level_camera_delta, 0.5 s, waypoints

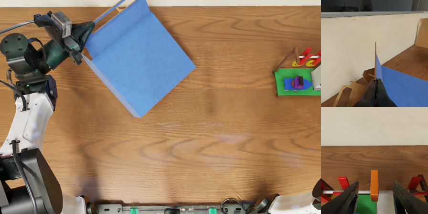R 525 660 381, -1 43 90, 100 1 0, 42. L -179 581 414, 71 1 71, 71 1 -71, 3. Camera 883, 0 95 32, 100 0 0

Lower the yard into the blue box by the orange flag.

R500500500500500500501 L499504494500499501497
